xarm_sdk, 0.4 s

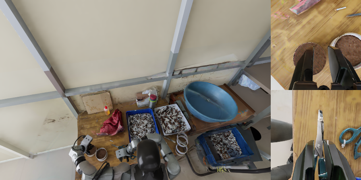R 136 153 59, -11 39 -91, 97 26 -1, 11. L 204 393 114, 47 -31 -82, -55 -84 0, 19. Camera -126 78 1079, 67 -2 -74, -3 -100 0
right.set_servo_cartesian([135.5, 153.4, 59.5, -179.6, -24.1, 105.0])
right.set_gripper_position(114)
left.set_servo_cartesian([203.9, 392.8, 114.1, 179.9, -34.6, -33.3])
left.set_gripper_position(200)

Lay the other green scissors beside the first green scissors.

right.set_servo_cartesian([139.6, 163.4, 15.7, -180.8, -24.1, 105.7])
right.set_gripper_position(0)
left.set_servo_cartesian([204.1, 392.7, 114.3, 179.9, -34.6, -33.3])
left.set_gripper_position(203)
